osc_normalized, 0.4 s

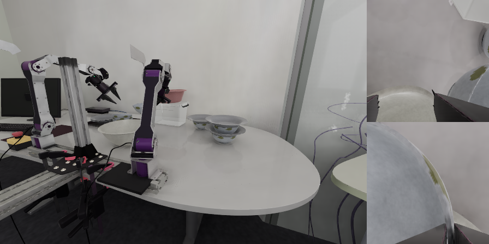R 410 -78 197, 3 48 -88, -3 -88 -48, 5. L 378 181 224, 37 -55 -75, 42 -62 67, 35. Camera -372 -583 348, 90 36 -27, 37 -93 0

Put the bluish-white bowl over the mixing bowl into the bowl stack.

[-0.005, 0.022, 0.004, -0.004, 0.003, 0.015, 1.00, 0.006, -0.211, 0.100, 0.081, 0.038, -0.230, 0.20]
